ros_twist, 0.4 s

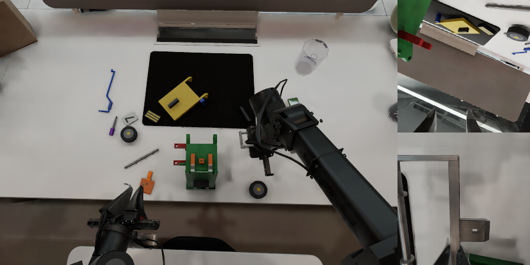R 360 -147 87, 12 9 -99, -98 -13 -13, 7. L 217 141 178, 92 -15 -37, 0 92 -39, 24. Camera 143 -4 756, 35 1 -94, 4 -100 0

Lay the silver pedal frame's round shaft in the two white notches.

right_twist: {linear: {x: 0.055, y: 0.075, z: 0.163}, angular: {x: 0.92, y: -0.42, z: 0.06}}
right_gripper: {position: 0.000}
left_twist: {linear: {x: 0.001, y: 0.002, z: 0.073}, angular: {x: -0.89, y: 0.62, z: -0.14}}
left_gripper: {position: 0.023}
